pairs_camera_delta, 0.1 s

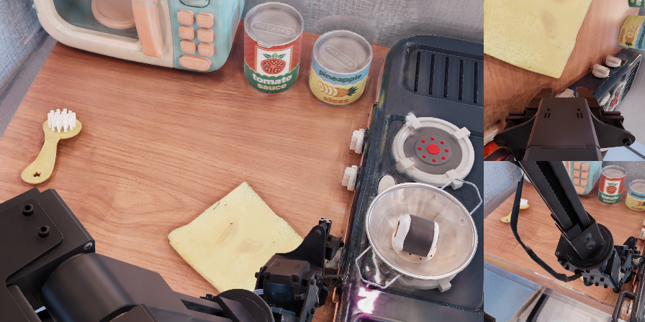R 77 92 614, 35 -21 91, 16 -95 -28, 26. Camera 594, 0 -55 -84

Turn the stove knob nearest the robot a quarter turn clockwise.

position x=-1 y=-2 z=+1 rotation rx=+0.1 ry=+0.1 rz=+0.2 grip=-11
